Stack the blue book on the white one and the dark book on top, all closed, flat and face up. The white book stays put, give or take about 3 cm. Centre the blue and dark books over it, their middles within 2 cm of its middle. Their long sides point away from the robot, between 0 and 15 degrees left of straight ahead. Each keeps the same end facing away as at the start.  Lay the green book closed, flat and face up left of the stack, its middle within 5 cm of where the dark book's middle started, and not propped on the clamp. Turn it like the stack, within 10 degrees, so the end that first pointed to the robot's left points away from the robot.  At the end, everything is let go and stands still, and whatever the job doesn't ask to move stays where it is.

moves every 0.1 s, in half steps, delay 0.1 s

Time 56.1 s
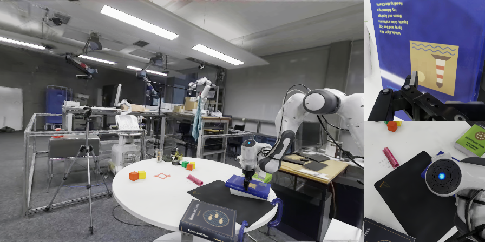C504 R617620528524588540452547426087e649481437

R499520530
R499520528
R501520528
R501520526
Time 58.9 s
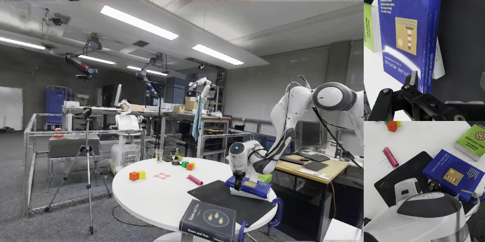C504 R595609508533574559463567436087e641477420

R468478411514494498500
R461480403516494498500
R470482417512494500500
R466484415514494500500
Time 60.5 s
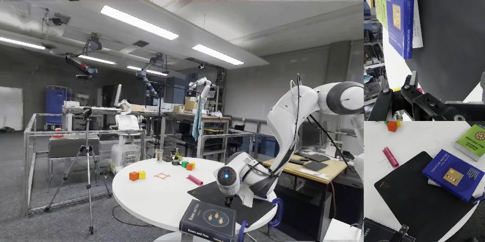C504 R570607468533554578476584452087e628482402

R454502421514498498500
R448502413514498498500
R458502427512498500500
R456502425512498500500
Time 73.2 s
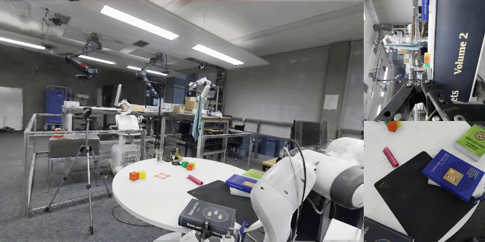C504 R537624436526504596499600496049e604537375

R514340502510496496490
R514338500510494496490
R514338500512494496490
R514364500514492496490
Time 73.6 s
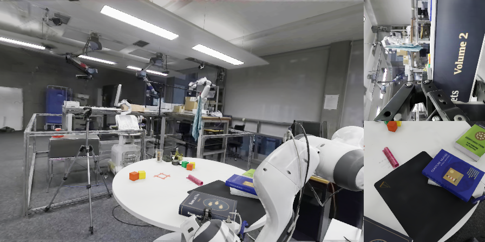C504 R537611437527506596499600494049e606526375

R512388500514492496490
R512412500516492496490
R508424500516492496490
R504430498516492496490
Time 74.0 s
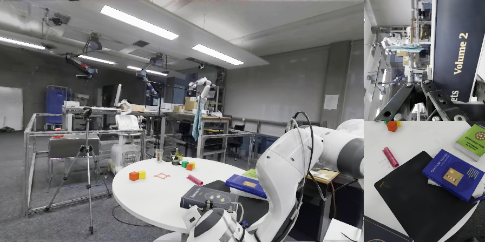C504 R539606437528506596499600493049e607520375

R500428498516492498490
R498430498514492498490
R502442498512494498490
R506464500506496498490
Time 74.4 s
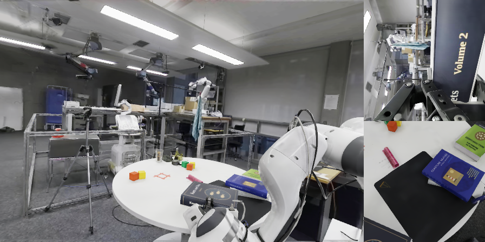C504 R538599436524501597499600499049e608517373

R508488504
R506506506
R502514504
R496514502
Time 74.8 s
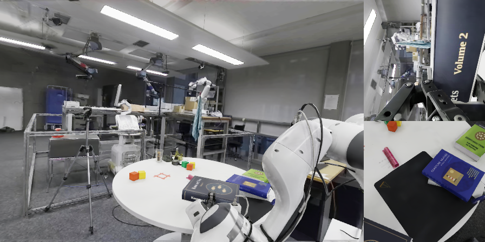C504 R540596436524499597501600501049e610514373

R492512500
R488510500
R490510500
R492508500
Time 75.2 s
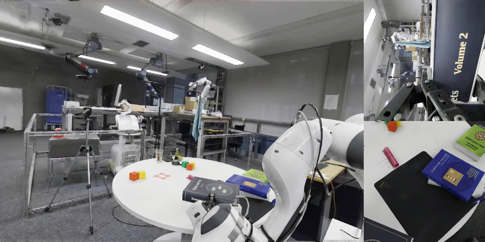C504 R539597436523500597501600500049e610514373

R494506500
R494504500
R496504500
R496504498
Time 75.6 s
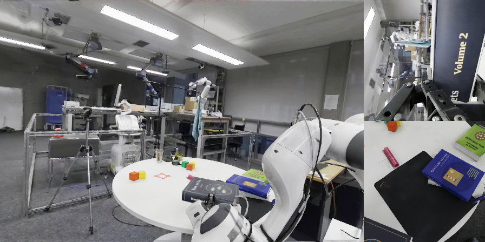C504 R539597437523500597501600500049e609514373

R498504498
hold
hold
R502498498
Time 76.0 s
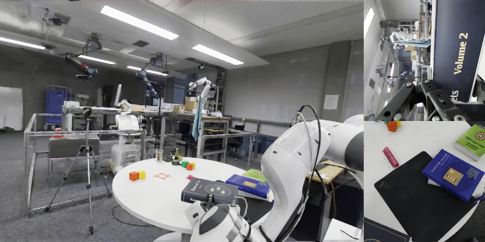C504 R538598437523500597501600499049e609515373

R504496500
R504496500
R508496506
R512496510
R525496525502504500490
R537498539
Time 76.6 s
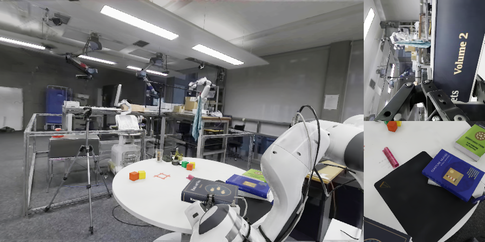C504 R539598438524500597500600500049e609515374

R556498556500506500490
R568496570500506498490
R562492562
R564488564496502500490
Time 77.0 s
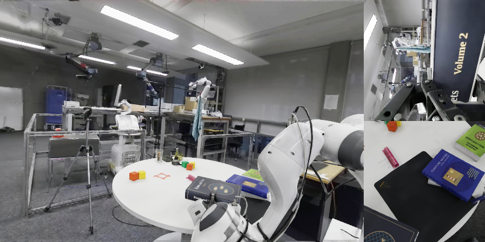C504 R545599446529498596501600502049e609514377

R566486566494502500490
R568484566494502500490
R574486570494502500490
R578486574494504500490
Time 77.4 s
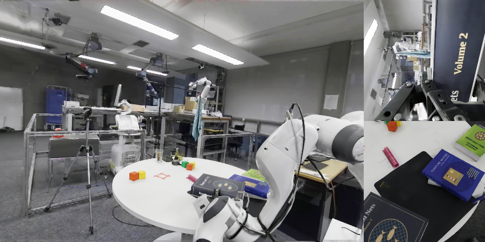C504 R552599456531498595501600502049e609510381

R580488570494504500490
R582490570494504502490
R582490570494504502490
R580490566494504502490
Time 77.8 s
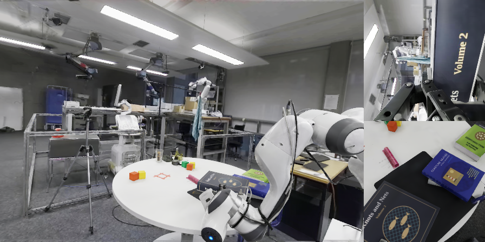C504 R561598467535497594501600502049e610507385

R580488566494504502490
R582488568492504502490
R580488564492504502490
R582488566492506502490
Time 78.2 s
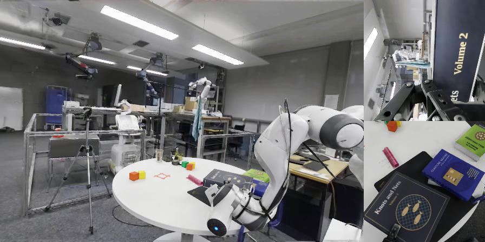C504 R570598479537498593502600502049e611504390

R584490566494506504490
R582490562494506504490
R582490562494506504490
R582490562494508504490
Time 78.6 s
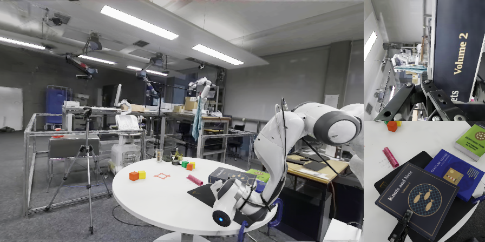C504 R579598490540498592502600502049e612501395

R580490560494508504490
R582490562494508504490
R582490564494508506490
R578492558494508506490
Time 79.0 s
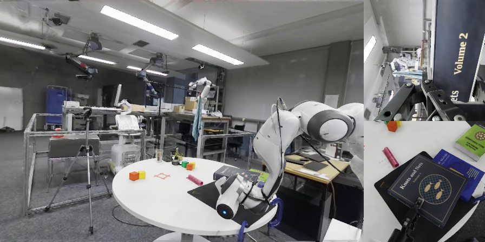C504 R588598501543498590502600502049e613500399

R580494558494508506490
R580498558494508506490
R569498546494508506490
R567502544494508506490e519478531
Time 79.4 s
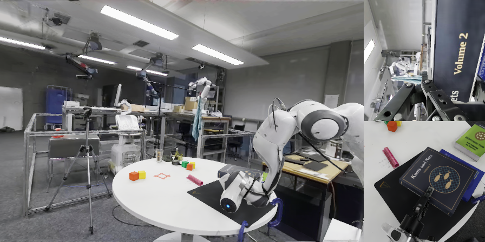C504 R597599511545498589502600501049e614500405

R561504538494508506490e517482530
R557506534496506506490
R545504521496506506490
R540506517496506506490
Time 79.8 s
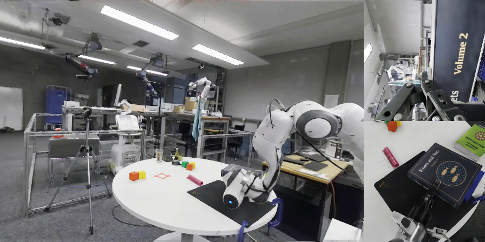C504 R603600518547499588502600500049e615500409

R536506513498506506490
R534506513498504504490
R532506513498504504490
R532506513498504504490
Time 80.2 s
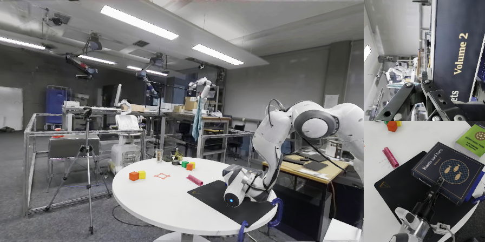C504 R605601521548500588502600499049e615500411

R532506513498504506490
R530504513500504506490
R530504513500506506490
R526502507500506504490
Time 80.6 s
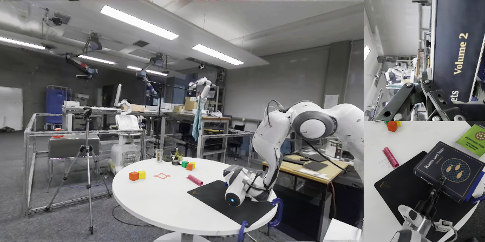C504 R607602523548500588502600499049e615501412

R522502503498504504490
R518500502498504504490
R516500500500504506490
R516498500500504506490
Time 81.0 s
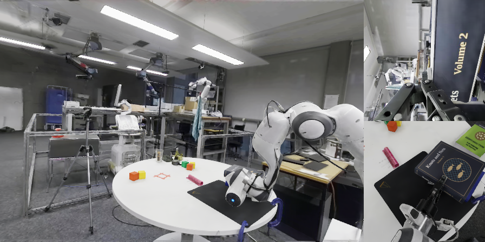C504 R608602523549500587502600499049e615501413

R516498500500504504490
R516498500
R514498496
R510500494
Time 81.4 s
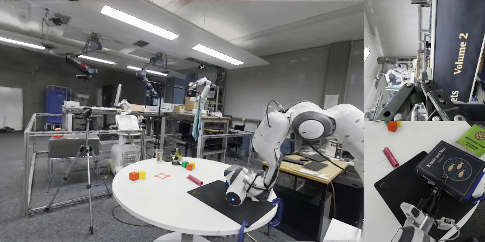C504 R609602524549501587501600499049e615501413

R506500490
R504500490
R502498492
R500498496
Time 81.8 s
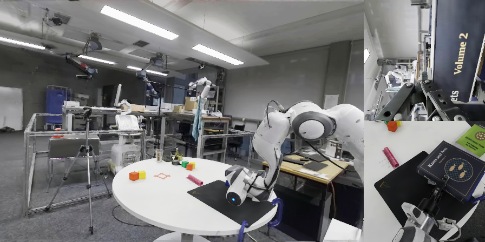C504 R610602523550501587500600499049e615501412

hold
R502496502
R502496502
hold
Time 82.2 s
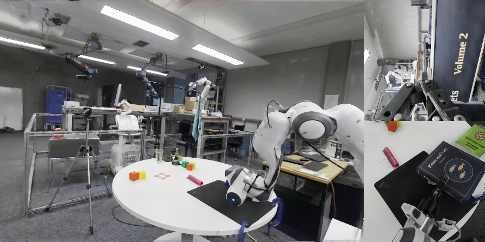C504 R610602523550501587500600499049e615501412

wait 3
R498504500
R498510500
R496520502498498500490
R496530502
R496538502
R498544504
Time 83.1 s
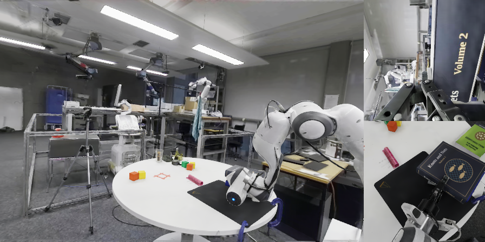C504 R610603523550502587500600498049e615501412

R498550504
R498550506
R496542508
R494540510
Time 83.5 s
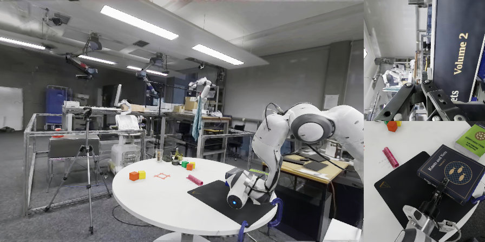C504 R611607522549502587500600497049e614503412

R492536510
R492538510
R494534510
R496534510
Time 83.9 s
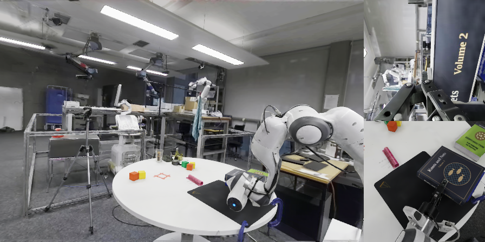C504 R610610523549502587500600497049e613505413

R498532508
R498532508
R498532506
R498532506500500500539
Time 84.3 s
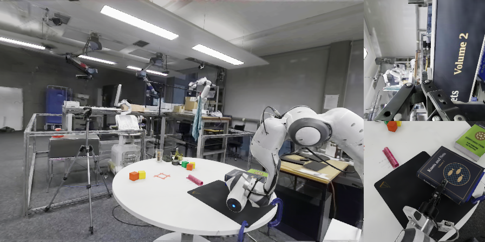C504 R610610523549502587499600498049e612506413

R500532506500500500539
R500532506500500500538
R498542504496498500530
R496550500494498502521
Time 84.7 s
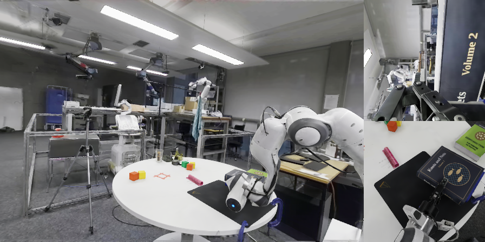C504 R610608524550499587500600501074e612507413

R494550498494498502512
R492548496492498502500
R496552492490498502500
R500550492490498502500
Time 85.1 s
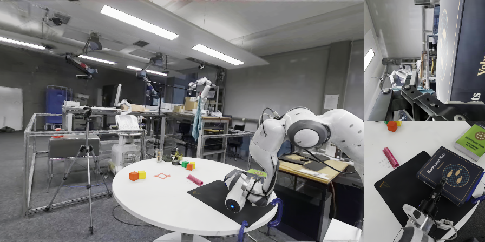C504 R609609524549497587501600503087e611508413

R504544494490498502500
R506530498492500504500
R506516502496502504500
R504504502
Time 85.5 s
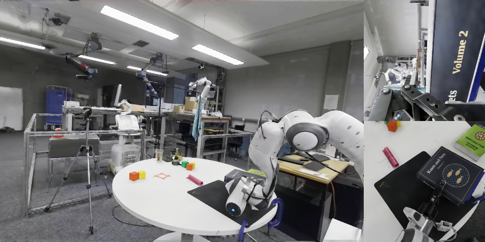C504 R610614524548501588500600499087e611510414

hold
hold
R502498496
R502498496
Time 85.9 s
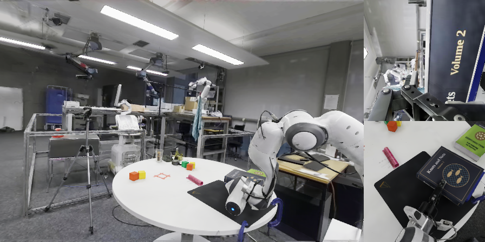C504 R610615524549501587499600499087e611510414

R502498496
R502498496
R502498496
R502496496
R502496498
R502496498
R502496498
R502496498
R500496498
R502496498
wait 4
R498498492496500500500
R494498484494500502500
R483496466486502506500
R473496451480504511500
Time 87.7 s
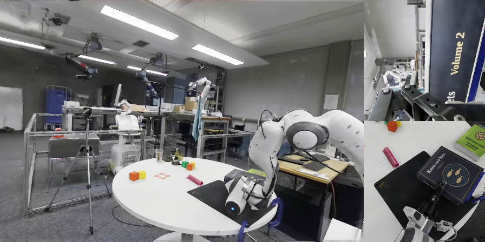C504 R609614522549503587498600498087e612508414

R466496439472506513500
R462494433470506515500
R466490435466506515500
R468488437466506517500
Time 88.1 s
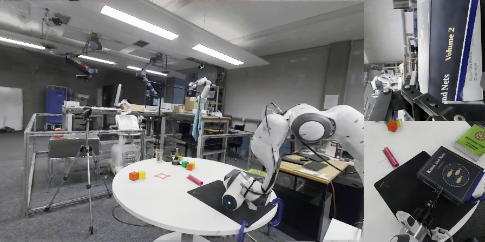C504 R603614513552517584489598486087e616500412

R481470449463506519500
R489454460459506523500
R501434472453504527500
R507422480451504529500
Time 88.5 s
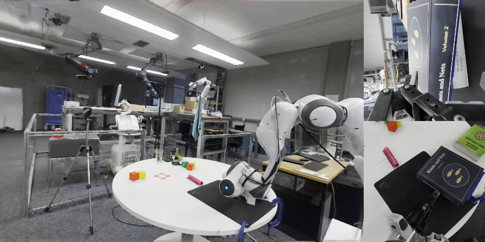C504 R599609506552537577478593470087e625488411

R514414484449502531500
R513414482449500531500
R524424493453496527500
R532434505457490525500
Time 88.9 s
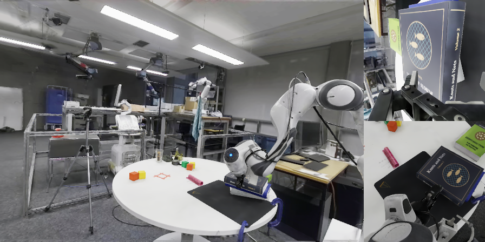C504 R600595505545562564463578450087e642474413

R547456529463484519500
R559474546468478515500
R555488546476480511500
R557498552480478507500
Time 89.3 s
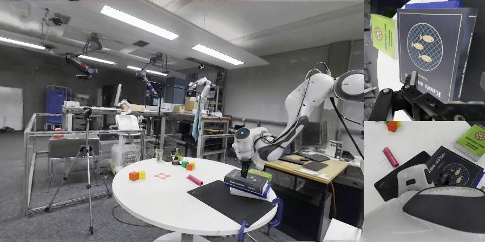C504 R608589510534576555461565435087e656467413

R554502557482476504500
R556504566484474502500
R546504555488480502500
R548504559488478502500
